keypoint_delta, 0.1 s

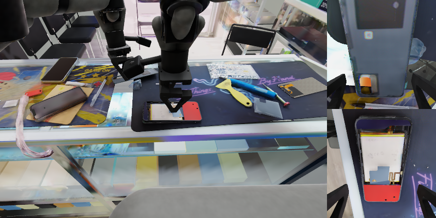R 23 285 312, 0 100 0, -6 0 100, 88. L -138 326 476, 10 97 -24, 38 -26 -89, 84. Base. Camera 356, 0 73 68, 100 0 0

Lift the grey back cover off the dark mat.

R500500500500500495500500504 L500503500499500502502499494 B500500500
